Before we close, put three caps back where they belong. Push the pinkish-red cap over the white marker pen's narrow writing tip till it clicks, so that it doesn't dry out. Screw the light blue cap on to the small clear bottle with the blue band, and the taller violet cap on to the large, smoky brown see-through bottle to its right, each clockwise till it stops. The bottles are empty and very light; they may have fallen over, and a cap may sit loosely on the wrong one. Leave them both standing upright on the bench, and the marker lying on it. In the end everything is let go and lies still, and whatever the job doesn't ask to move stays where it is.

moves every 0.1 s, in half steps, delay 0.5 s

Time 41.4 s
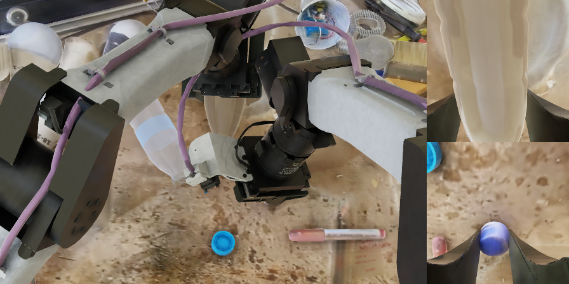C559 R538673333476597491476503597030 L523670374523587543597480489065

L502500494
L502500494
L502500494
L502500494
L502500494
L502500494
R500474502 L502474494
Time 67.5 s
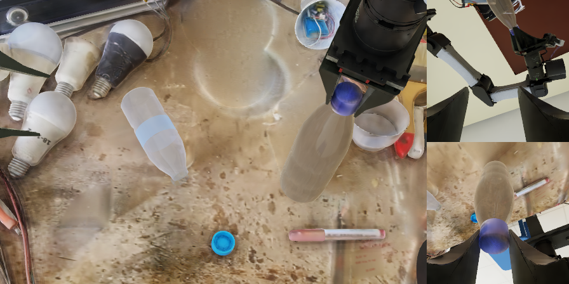C559 R550621339510597520590499456031 L467622333593535509511450586058

hold
R500500500500500500532
R500500500500500500532
R500500500500500500521
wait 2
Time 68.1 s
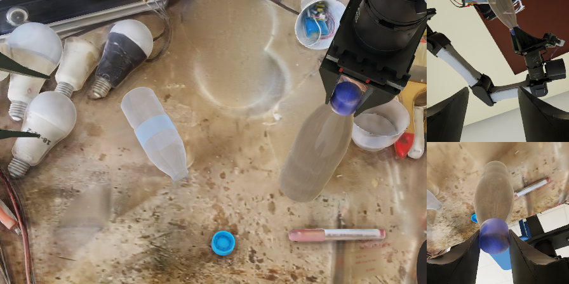C559 R550621340510597520590500457031 L467622333593535509511450586058

hold
R500470500512500501500
R498440498526500503500
R477424491530496504500
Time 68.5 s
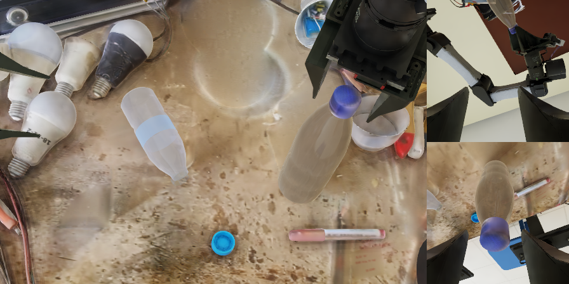C559 R550621340510597520590500457062 L467622333593535509511450586058

R459412482532492506500
R436438473520488505500
R420472464506484504500
R418498462496486502500
R424516460492486500500
R430532458488486499500
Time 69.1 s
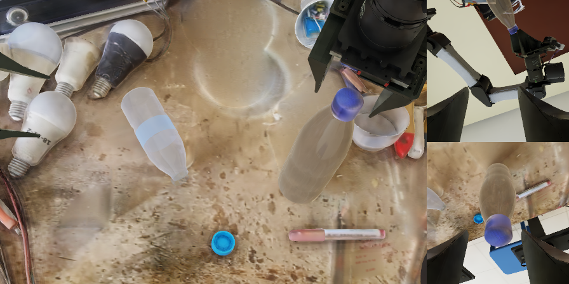C559 R549615340509595529591505458062 L467622333593535509511450586058

R433544456484484499500
R442552459486484499500
R446560459484484501500
R450564457482482501500
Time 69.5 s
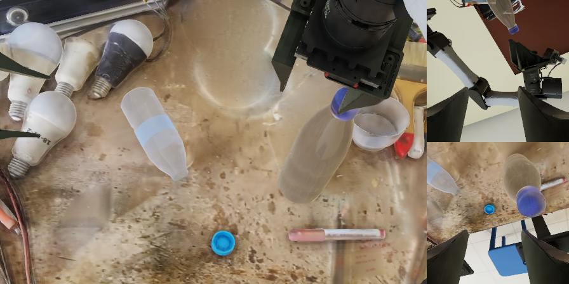C559 R536614335504595530595506469062 L467622333593535509511450586058

R460566456484482501500
R466572458484480501500
R474574455482480501500
R482572459484478501500
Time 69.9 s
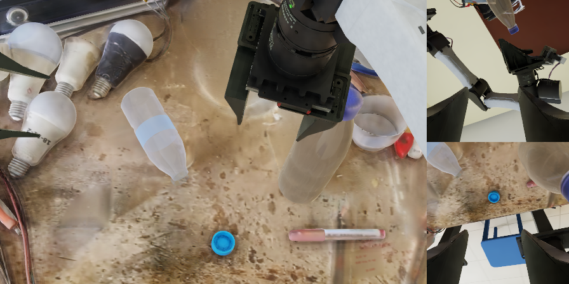C559 R527623329503598521598502479062 L467622333593535509511450586058

R488574461484478501500
R494572460486478501500
R494550468488482501500
R496540472490484501500
